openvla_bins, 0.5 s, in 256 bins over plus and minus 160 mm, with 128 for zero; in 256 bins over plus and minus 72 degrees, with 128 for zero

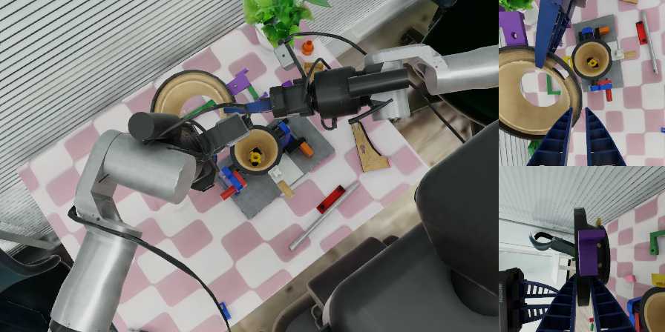R -32 -103 906, -96 11 24, 23 -8 97, 16. L -76 -25 870, 23 -8 97, 52 85 -5, 16. Camera 1120, 0 -25 -97

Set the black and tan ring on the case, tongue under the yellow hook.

183 147 142 102 124 123 0 128 128 128 128 128 128 42
